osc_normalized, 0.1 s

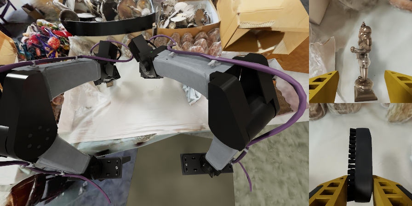R 414 -16 87, 53 -7 -84, -7 -100 3, 30. L 415 220 59, 46 37 -81, 46 -88 -14, 66. Camera 55 -2 568, 38 -3 -93, -4 -100 2

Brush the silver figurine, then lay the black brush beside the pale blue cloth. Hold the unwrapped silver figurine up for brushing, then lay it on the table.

[0.000, 0.000, 0.000, 0.000, 0.000, 0.000, 0.50, 0.010, 0.009, -0.018, 0.001, -0.003, -0.002, -0.43]
